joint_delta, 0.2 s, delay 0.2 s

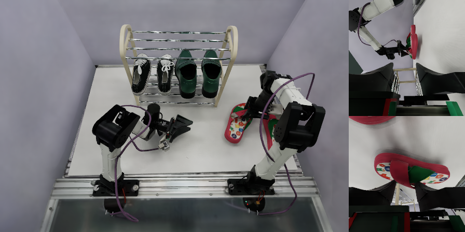R joints -11 107 85 -70 0 100, 348 -335 88, -4 0 -100, -94 35 4, 57. L joints -30 115 40 59 79 108, 258 -29 108, -33 -94 -5, 5 4 -100, 70. Camera -115 41 855, 50 0 -86, -1 -100 0

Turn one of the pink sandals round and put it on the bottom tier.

R587400464451496405459 L500500500500500501501
